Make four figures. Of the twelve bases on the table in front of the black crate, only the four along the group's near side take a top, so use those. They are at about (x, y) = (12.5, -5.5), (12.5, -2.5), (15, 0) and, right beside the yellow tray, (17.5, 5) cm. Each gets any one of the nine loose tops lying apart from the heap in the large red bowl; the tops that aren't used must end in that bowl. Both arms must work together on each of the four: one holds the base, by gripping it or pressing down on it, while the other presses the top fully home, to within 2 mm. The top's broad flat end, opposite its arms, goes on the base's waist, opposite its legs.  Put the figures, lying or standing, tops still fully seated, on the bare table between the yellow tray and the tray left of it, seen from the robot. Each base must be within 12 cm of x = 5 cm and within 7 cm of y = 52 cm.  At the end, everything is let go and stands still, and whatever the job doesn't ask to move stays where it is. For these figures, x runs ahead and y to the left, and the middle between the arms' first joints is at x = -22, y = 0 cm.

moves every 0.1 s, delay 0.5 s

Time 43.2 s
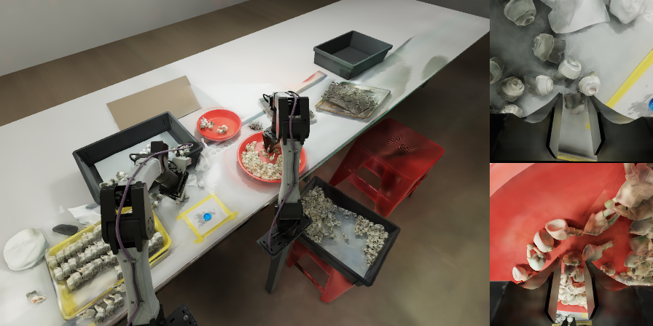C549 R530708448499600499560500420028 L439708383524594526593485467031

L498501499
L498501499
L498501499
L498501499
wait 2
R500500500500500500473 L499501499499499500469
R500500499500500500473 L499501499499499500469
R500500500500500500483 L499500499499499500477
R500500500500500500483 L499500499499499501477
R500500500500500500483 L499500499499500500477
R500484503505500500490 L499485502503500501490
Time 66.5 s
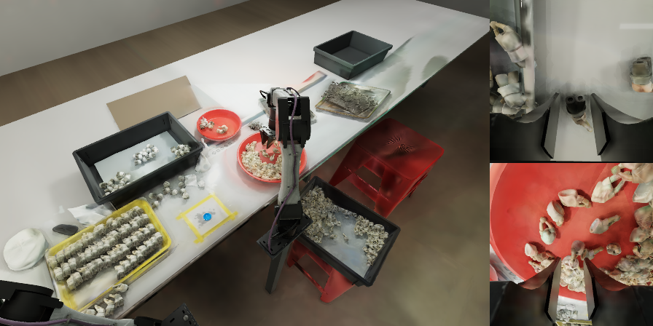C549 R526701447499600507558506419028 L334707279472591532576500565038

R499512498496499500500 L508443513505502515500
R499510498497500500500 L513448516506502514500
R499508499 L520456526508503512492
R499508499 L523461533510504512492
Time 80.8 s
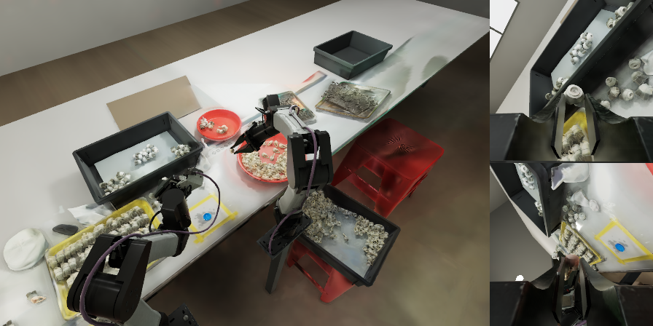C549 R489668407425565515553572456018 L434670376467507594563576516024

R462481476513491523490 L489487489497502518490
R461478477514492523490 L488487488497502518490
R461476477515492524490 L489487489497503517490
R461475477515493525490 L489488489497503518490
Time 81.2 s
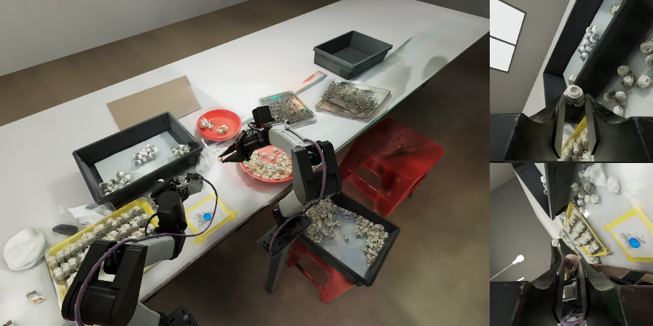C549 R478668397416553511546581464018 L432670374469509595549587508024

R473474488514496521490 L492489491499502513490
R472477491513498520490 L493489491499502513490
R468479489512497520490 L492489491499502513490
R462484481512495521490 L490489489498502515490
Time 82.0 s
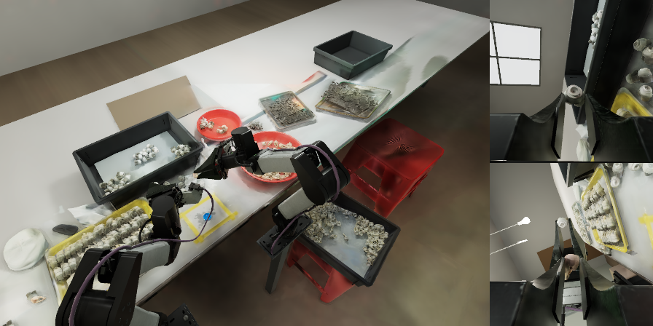C549 R458668381404527497527594478018 L428670371471513595521598493024

R471477493510499518490 L493489492501501508490
R479468499510501518490 L495488493503501506490
R481464503511502518490 L495488493504500504490
R483468503509502517490 L496489493504500502490
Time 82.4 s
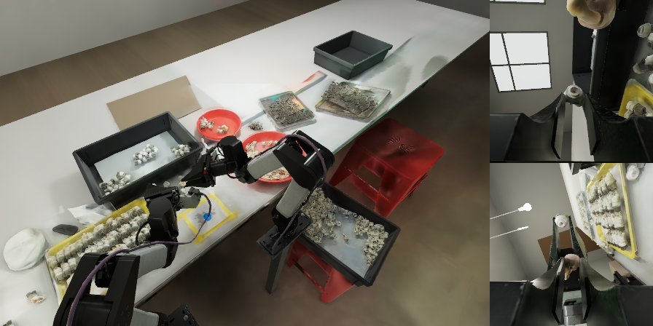C549 R447672374402519490521596481018 L426670369471514595508599488024

R483474501508502514490 L496488494505500501490
R486476500507501513490 L496488494505500500490
R488474501507501513490 L496488496505500500490
R488474502507502513490 L498489498504500500490
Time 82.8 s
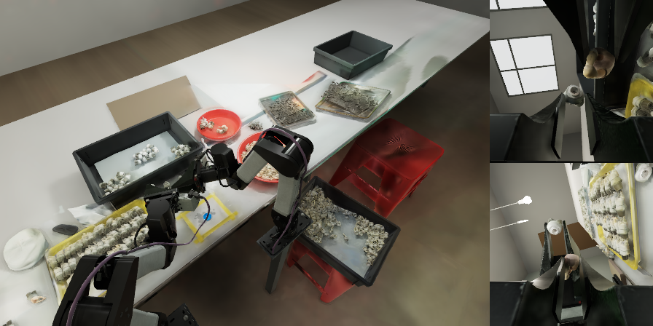C549 R440672372402514488515598484018 L426670369471515595503599485024

R488476501506502512490 L499492500503500500490
R489476500506501512490 L500495500
R492476501506501512490 L500497500
R495475501506502512490 L500498500
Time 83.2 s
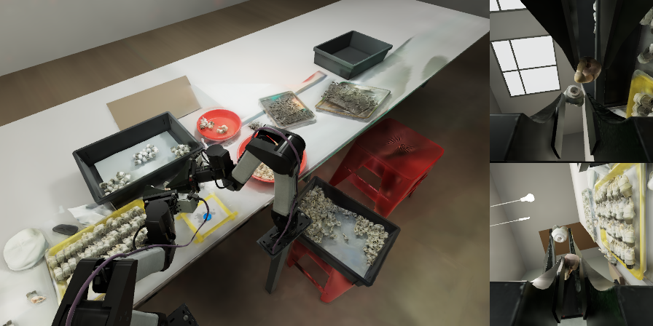C549 R436672371401511488513598486018 L425668367471514595502599486024

R497475501505502511490
R497476501505502511490
R498477501505501510490
R498477501505501510490
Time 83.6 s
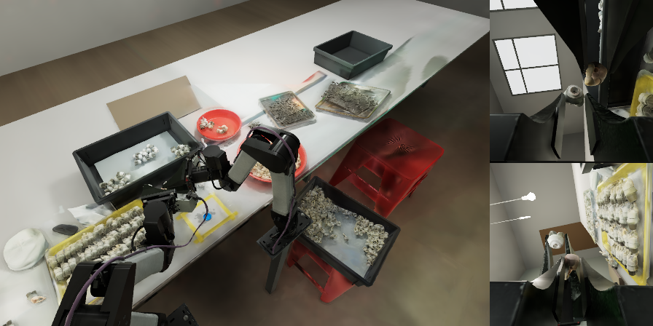C549 R434673371401510487512598486018 L425667367471512595502599488024

R498478500505501509490
R499481500504501508490
R499484500504501507490
R500487501503500505490
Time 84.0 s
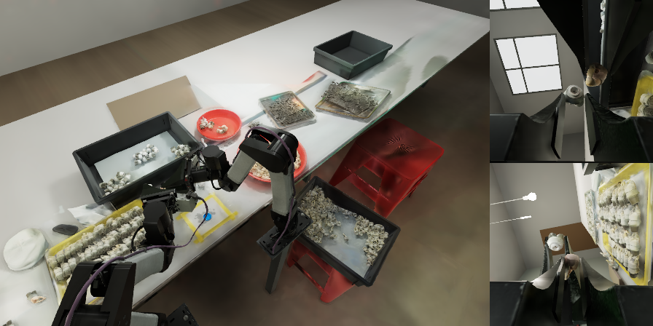C549 R434672371401509488510599487018 L425667367471511595502599489024

R500491500502500503490
R501494500
R501496500
R501497499
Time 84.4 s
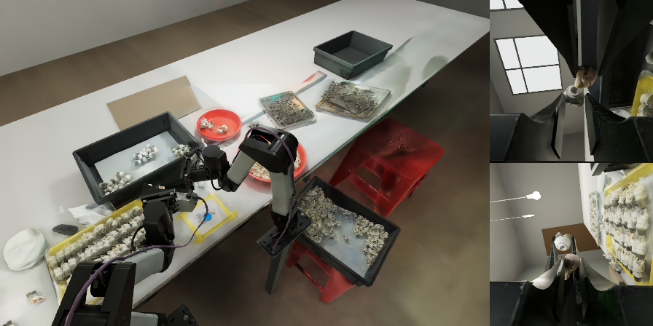C549 R433669371401504489505599489018 L425667367471511595502599489024

R501497499
R501498500
hold
hold
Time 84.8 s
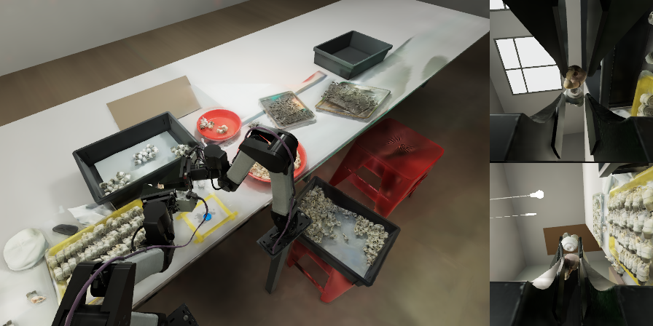C549 R433667371401502489503600491018 L425667367471511595502599489024

R500502500
R500502500
R501502500
R500502500
R500502500
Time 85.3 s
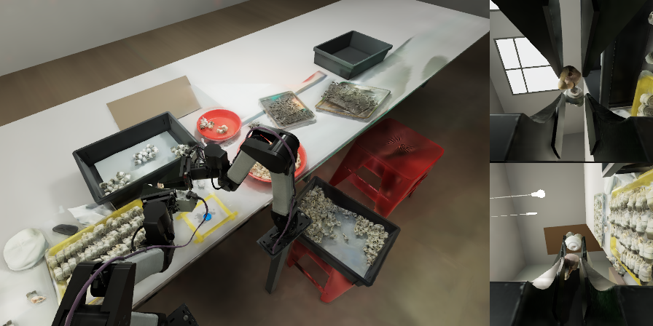C549 R433666371401501489502600491018 L425667367471511595502599489024

R500502500
hold
R501503498
R501504497
R501504497
R501504497
R501504497
R501504497
R501504498
R501504498
R501504499
R501504499
R501503501
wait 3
L503500501
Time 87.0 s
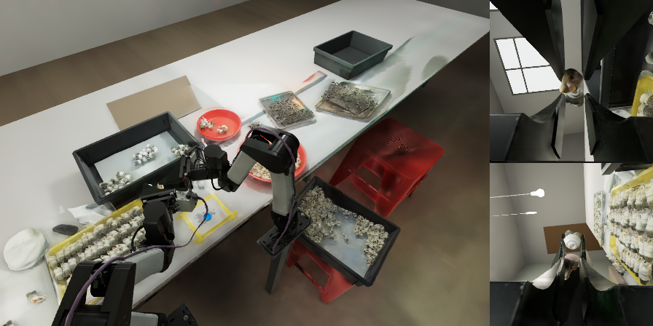C549 R433667370401501488503600491018 L425667367471511595502599489024

L506500501500502500490
L509500502
L511500502500503500490
L510500502
L509500502500503500490
L510500502500503500490
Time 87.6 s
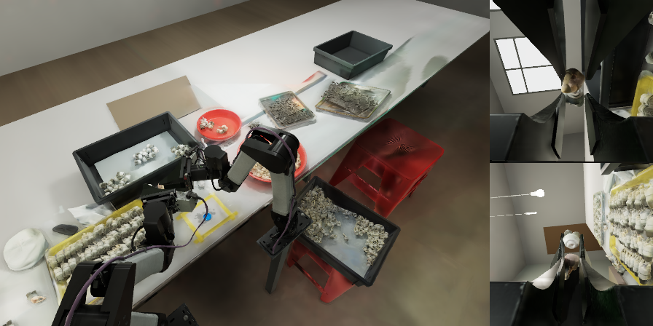C549 R433667370401501489502600491018 L425667367471511595502599489024

L510500502
L511500502500503500490
L511500502500503500490
L510500502
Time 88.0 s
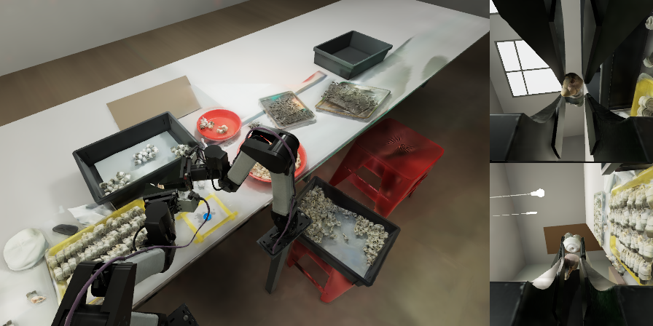C549 R433667370401501489502600491018 L427667368473511596502599489024

L508500501
L506500501
L506500501
L506500501
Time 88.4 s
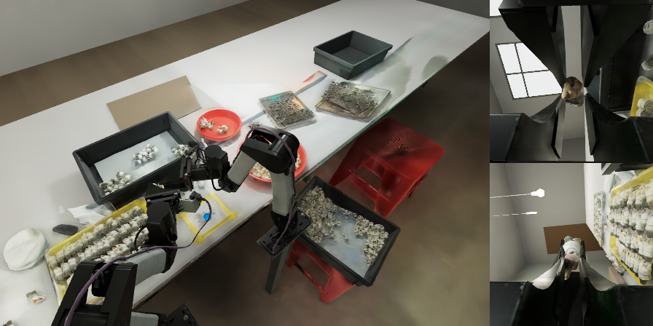C549 R433667370401501489502600491018 L429667368475511596502599489024

L506500501
L505500501
L505500502
L505500502
L504500502
L504500502
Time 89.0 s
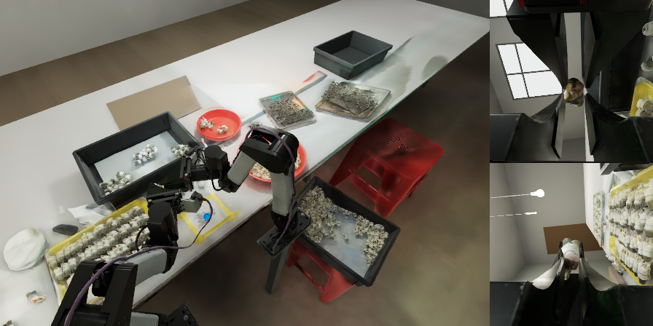C549 R433667370401501489502600491018 L429667368475511596501599489024

L504500502
L504500502
L504500502
L504500502
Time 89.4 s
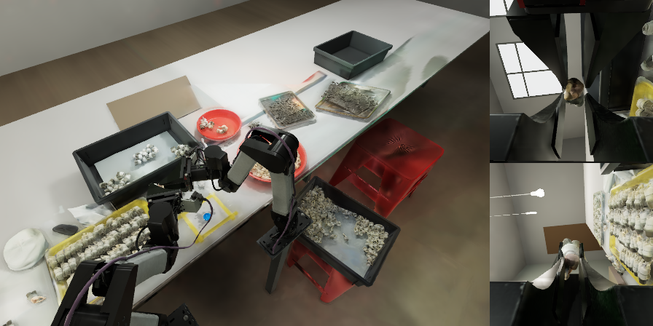C549 R433667370401501488502600491018 L429667368474511596501599489024

L503500502
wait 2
L497500500
L494500500500499500490
R499500500499500499523 L494500500
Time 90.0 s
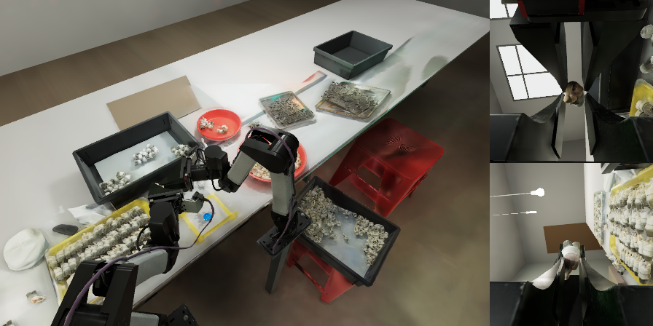C549 R433667370401501488502600491018 L431667368476511596501599489024

R499500500499500499523 L495500500
R500500500499500499520 L495500500
L491500498500496500490
L489500498500495500490
L488500497500495500490
R500498499 L489500497500495500490
R500497499 L489500497500495500490
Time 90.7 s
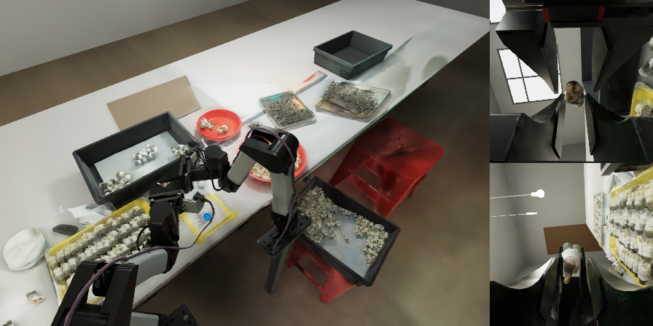C549 R433667371401501489502600491040 L432667369479511597501599489024

R500497499 L486500497500494500490
R500497498 L483500497500494500490
R500496499 L480500496500493500490
R500497499 L476500495500492500490
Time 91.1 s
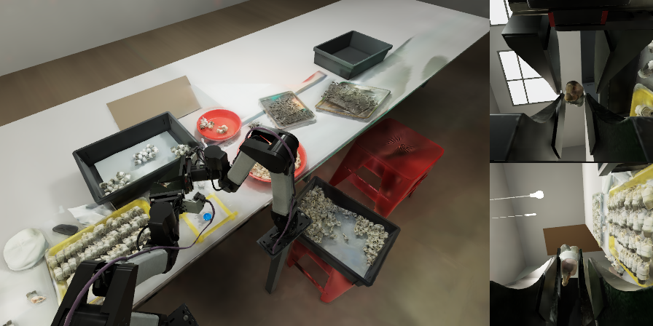C549 R433668371401502489504599490040 L432667369480511597501599489024

R500497500 L475500495500491500490
R513495502 L467500493500491498490
R526493504 L459500491499491496490
R539493507501500499500 L456500486499490492490
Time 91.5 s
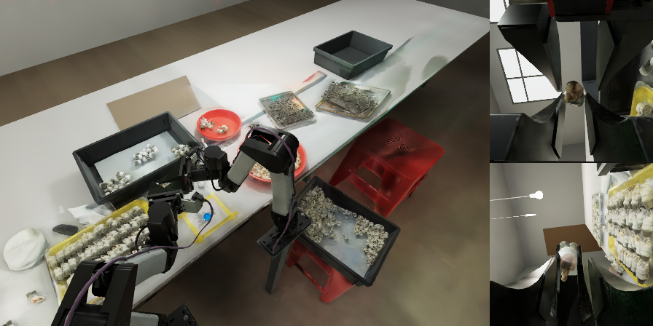C549 R433668371401503489504599490040 L429667368476511596502599489024

R546494508501500496500 L462500482498491488490
R545498506500499494500 L471497481499492486490
R543505508500499489500 L477498479499492484490
R543514510499499484500 L480502478498491483490
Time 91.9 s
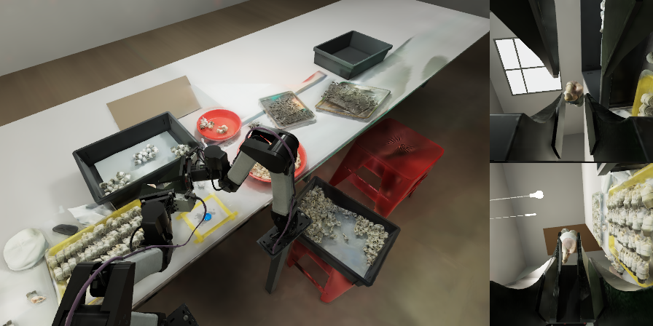C549 R435667372401502490503599490040 L419667367468512594503599489024

R543519512498499480500 L481504475497491483490
R542521513497499478487 L482504472497490482490
R540520514496499477487 L482505469497489481490
R536518510496498479492 L486505472497490482490
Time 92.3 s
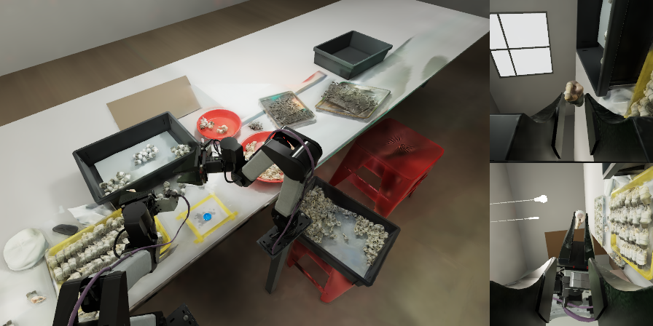C549 R450661379400505495505599491040 L406666359457516589516598489024

R537519508496498478500 L486507470496489482490
R539519507495498477500 L486508468496488481490
R535516504496498480500 L488507471496489482490
R536517505496498480500 L489506469497489482490
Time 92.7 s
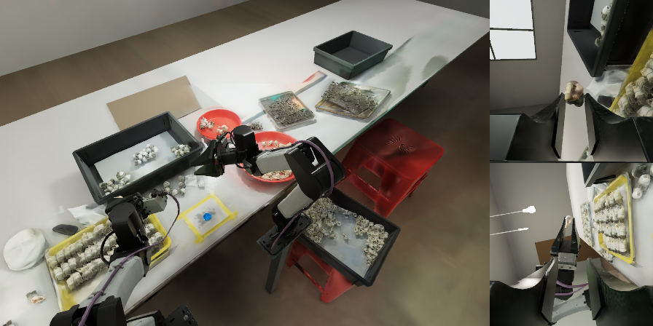C549 R461663387402520500520597490028 L400666352451523584529595491024

R537523506494498478500 L489506467497489481490
R535523508494499479500 L491506469497490482490
R536522509494500478500 L492505468497489482490
R538521509494500478500 L493506468497489481490
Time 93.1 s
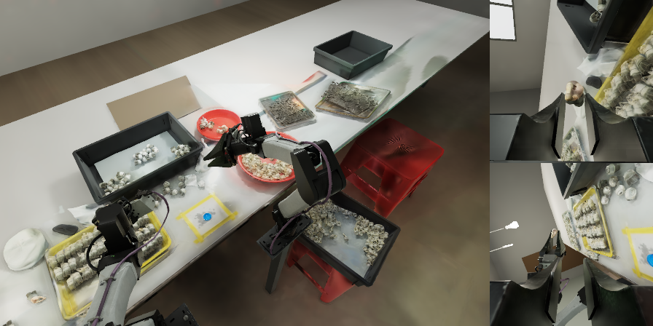C549 R471663395408538505537592488027 L395666343445532577543590494024

R536519508495500480500 L494506469497490482490
R537519510495500479500 L494505468498489482490
R539520510494500478500 L496505467498490481490
R536518510494500480500 L497505469498490483490
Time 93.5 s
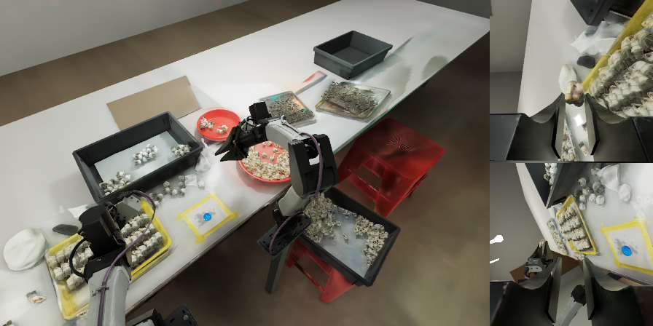C549 R480667401416554507553584485027 L390666335441542569556583498024

R538520510494501479500 L497504468498490482490
R539520509494501479500 L498506468498490481490
R537519509494501480500 L498506470498490482490
R538520512493501480500 L498510471498490481490
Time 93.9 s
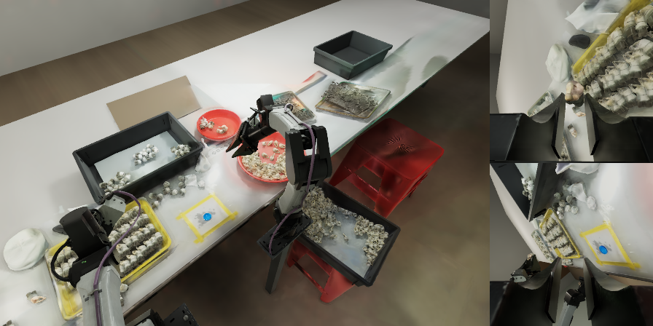C549 R492670411430570510568571481027 L384667324439553559569573505024

R540521512493501479500 L499514471497490480490
R538520511493501480500 L499513471498491480490
R540521511493502479500 L499512471498490481490
R541521511493502479500 L500512471499490480490
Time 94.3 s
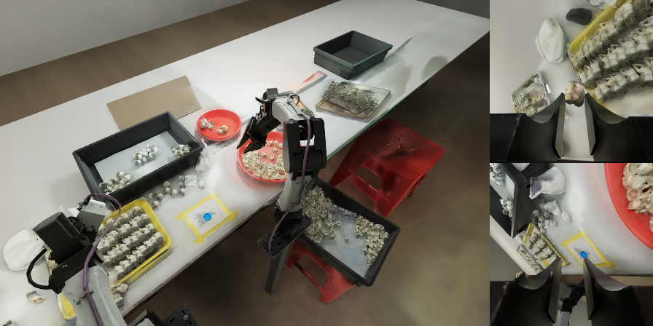C549 R500673417442580513577559478027 L380665315439560552575565513024

R539521510492502480500 L500512474499491481490
R540524510492502479500 L500513473499490480490
R541526510492502479500 L500514473499490480490
R539525509492502479500 L501514474499490481490
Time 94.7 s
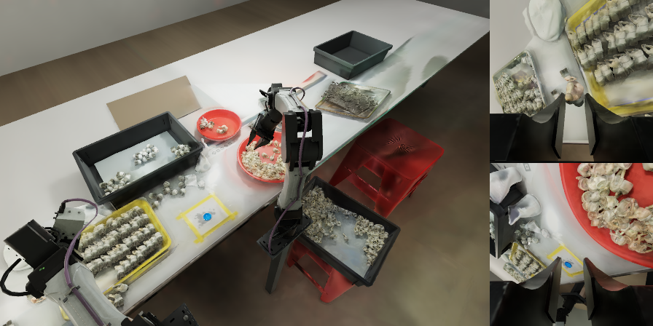C549 R510677425458589515585545473027 L375667306442569544581554522024

R536531508492502480500 L500517472499489480490
R533537507493501481500 L498520470499488479490
R527534503494501485500 L500518475500490481490
R520532501495500488500 L500523477500490482490
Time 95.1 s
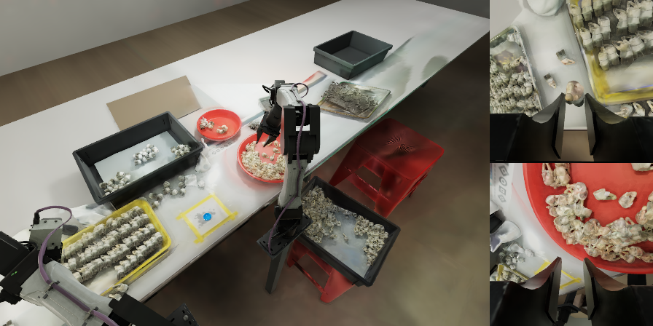C549 R521683433477596515591527467027 L370670296449579535585541533024

R514531497496500491500 L501528479501489482490
R510532493495500493500 L498529479501489483490
R507528491494499495500 L498535481501488483490
R506522492494499496500 L497536485501489485490
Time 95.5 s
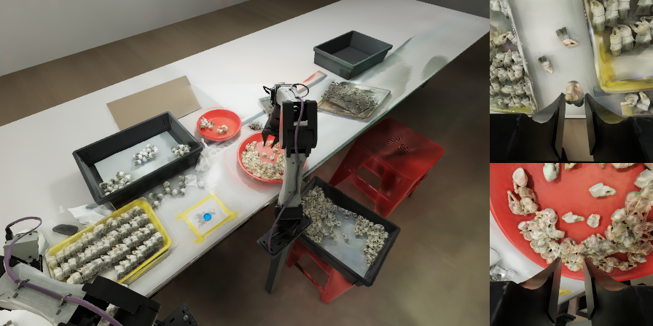C549 R528690436491599512592513464027 L365674287455585527585531542024

R506516492495499497500 L495538487501489487490
R505515490494499497500 L494527491501491491490
R505515489493499497500 L495525492501492492490
R504515488493499497500 L497523493500492492490
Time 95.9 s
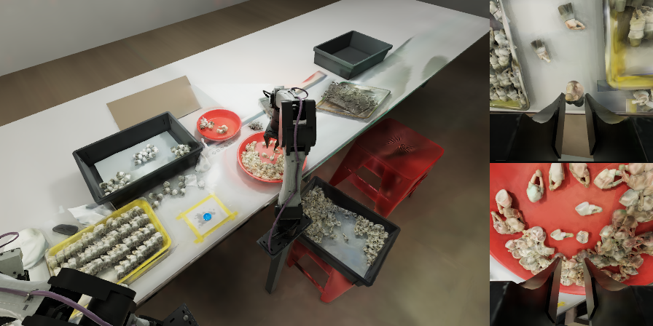C549 R530695438496599513593509464027 L362684280465591522584520551024

R504513489494499497500 L498524493500492491490
R503508491495499498500 L500522493500493491490
R502503496 L501518493500494492490
L502511493499495494490
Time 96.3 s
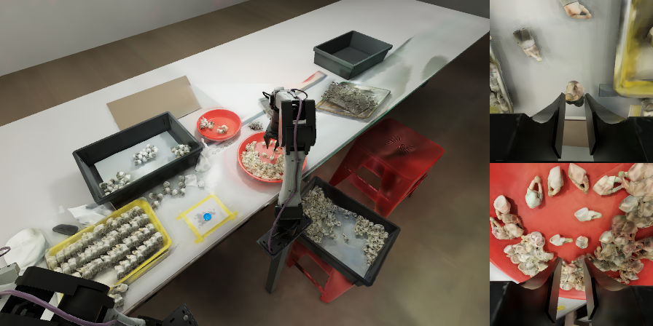C549 R531697438497599513593508463027 L360695277474595519581511558024

L504510495499495494490
L506510496499495493490
L507511496499495492490
L508512495499496491490
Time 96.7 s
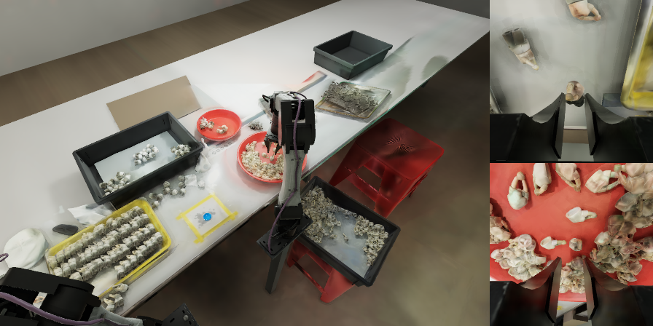C549 R532700437499600509593505463027 L359701276479596519579506560024

L509512495499496491490
L509510495499496492490
L510508495499496493490
L510505495499497494490
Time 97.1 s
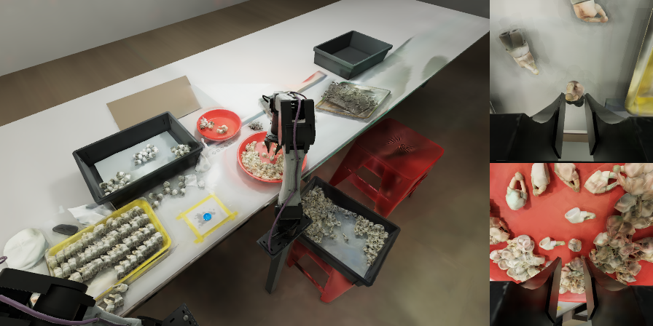C549 R532700436499600509593504464027 L358704276481596518578504562024

L509504495499497494490
L509504495499497494490
L509504495499497494490
L509503496499497495490
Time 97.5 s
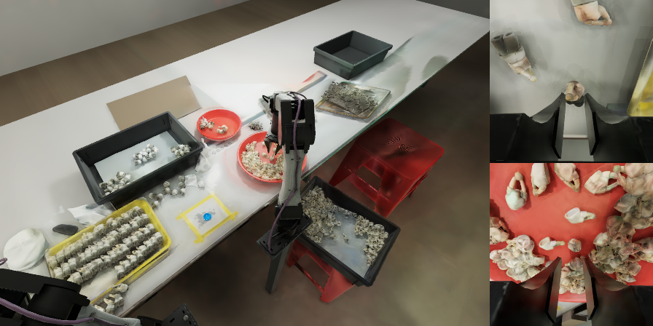C549 R532700436499600509593504464027 L358706276483597518578502562024

L508502497499498496490
L508502498499499496490
R500498501 L508502498499499496490
L507501498499500496490
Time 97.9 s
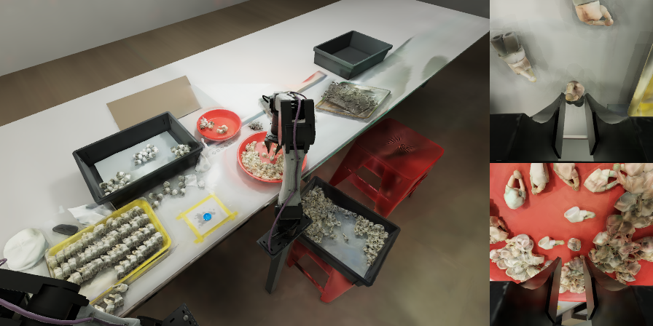C549 R532700436499600508593504464027 L358707275484597518577501563024

L506501499
L504501499
L503501500
L502501500
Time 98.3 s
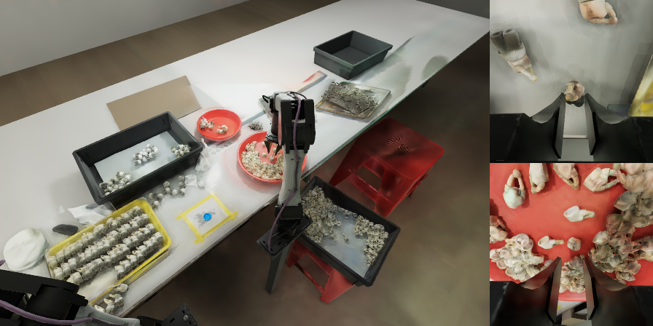C549 R532700436499600508593504464027 L358707275485597517576501565024

hold
hold
hold
R499503500 L501501500500500500516
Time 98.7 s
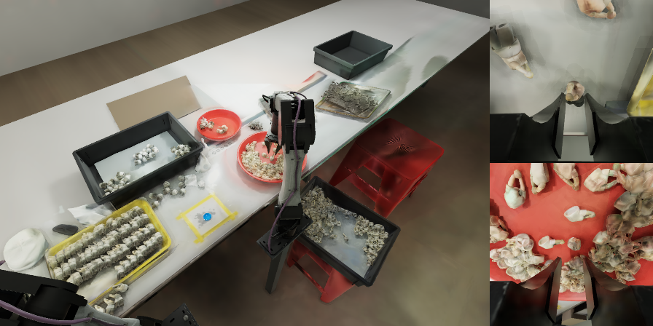C549 R532700436499600508593504464027 L359707274487598517576499565024

R499506499498500500500 L501501500500500500516
R500512498496500500500 L498488500500500504514
R500517496495500500500 L493475501501500510500
R500518495494500500500 L491460501501500515500
R500516495495500500500 L489446501502500520500
R500514496496500500500 L490444501502500521500
R500512496496500500500 L495446505502498520500
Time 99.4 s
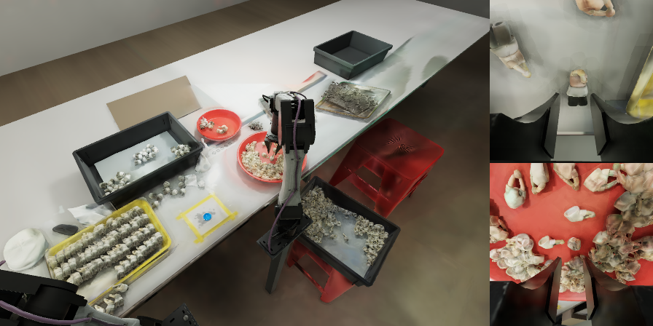C549 R532701436499600507593503464027 L360707274488598517576499565038

R500510496497500500500 L500450509502497518500
R500509497 L504452512502496517500
R500507497 L510459522502491513494
R500507497 L515466533502488510494
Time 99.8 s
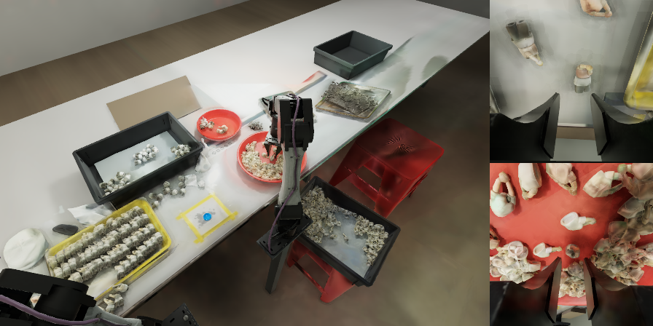C549 R532705435499600502593502464027 L358696275475595517576508565038

R500507497 L519473539503485507500
R500507497 L520478538503481505500
R499506497 L521480536504478505500
R500507497 L520480535504477505500
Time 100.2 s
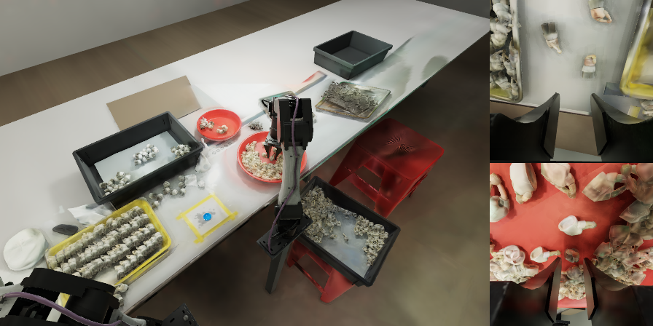C549 R532706435499600501593501464027 L358683276461591516571518568037

R500506497 L519479536504477505500
R500506498 L517478537505476505500
R500504499 L514477537506476506500
R500502501 L514483538506476504500
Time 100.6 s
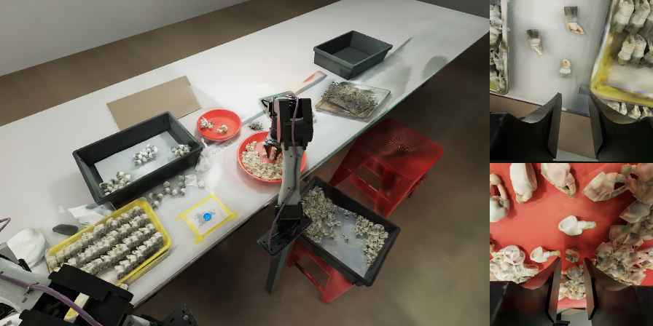C549 R532706435499600501593501464027 L366679289461591512563517576033

L516489538505476502500
L517492538505477502500
L518493539505477502500
L518493539506477503500
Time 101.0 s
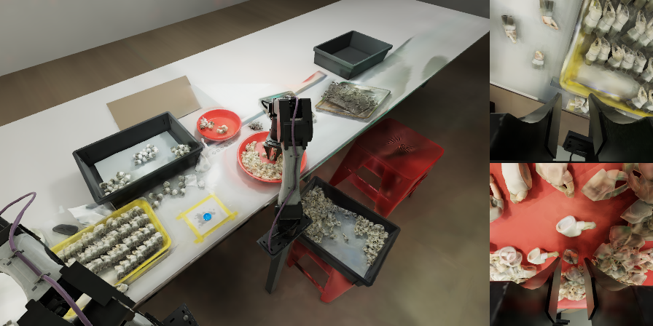C549 R532707434499600499593500464027 L374676301460591506549516586033

L517493540506477503500
L518495540506477502500
L519496540506477502500
L520498540506478502500
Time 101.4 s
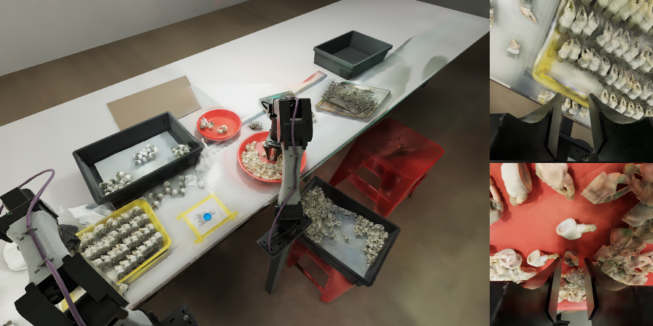C549 R532708434499600500593501464027 L381675315462592499530513594033

L514497527505483503500
L514497528505483503500
L515498531506483503500
L518500540506482503500
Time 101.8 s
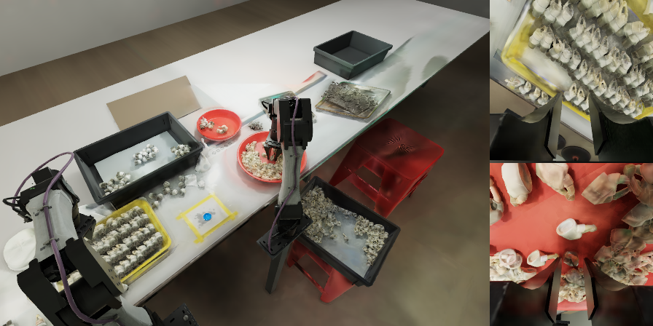C549 R532708434499600500593501464027 L388676328464593495512510599033

L514500530505486503500
L514501528505485502500
L516501530505484502500
L519502538506483502500
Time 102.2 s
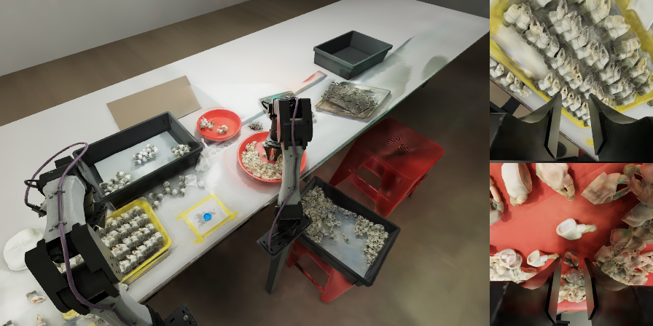C549 R532708434499600500593501464027 L393678337466594492497507600033

L517502530505488502500
L518504528505487502500
L518504529505485501500
L521506538506483501500
